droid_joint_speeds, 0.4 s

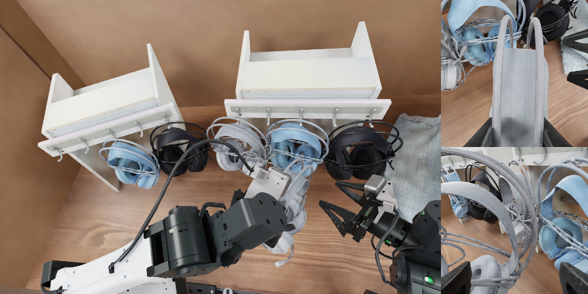R joints -15 36 31 -13 -67 -7, 225 -149 295, 61 79 -12, 77 -62 -17, 65. L joints -70 71 87 -61 -26 -29, 182 -20 356, 63 -43 -64, -51 -86 7, 31. Camera -9 -15 859, 53 20 -82, 11 -98 -17

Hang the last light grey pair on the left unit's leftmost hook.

[0.43, 0.07, -0.23, 0.67, 0.46, 0.41, 0.31, 0.00, 0.00, 0.00, 0.01, -0.01, 0.02, 1.00]
